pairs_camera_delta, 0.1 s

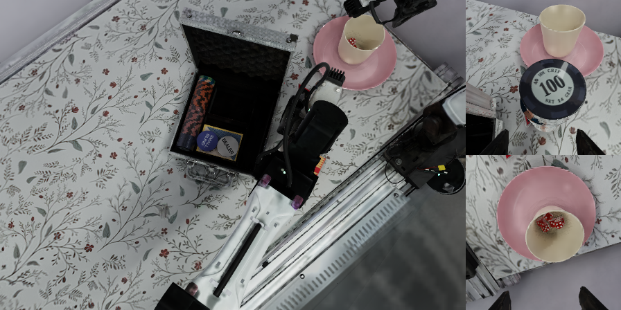R 301 -280 656, 2 24 97, -36 -90 23, 58. L 165 -97 687, 34 -60 73, 91 41 -8, 60. Camera 767, -1 -23 -97

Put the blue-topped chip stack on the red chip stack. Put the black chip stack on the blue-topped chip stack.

R: position x=+0 y=+0 z=+0 rotation rx=+0.0 ry=+0.0 rz=+0.1 grip=+1 | L: position x=-10 y=+16 z=-66 rotation rx=+4.2 ry=+3.0 rz=-0.7 grip=+1
